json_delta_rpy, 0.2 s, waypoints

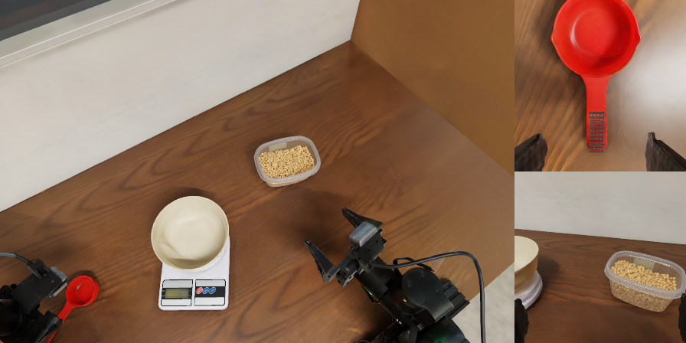R 244 -234 188, 99 10 -10, 11 -99 9, 90. L 429 307 88, 6 -13 -99, -91 -42 0, 60. Camera 146 -7 792, 40 -27 -88, -55 -84 0

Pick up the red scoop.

{"right": {"position": {"x": 0.0, "y": 0.0, "z": 0.1}}, "left": {"position": {"x": -0.1, "y": -2.4, "z": -3.7}, "rotation": {"roll": -0.4, "pitch": 0.3, "yaw": -0.7}, "grip": 0.66}}
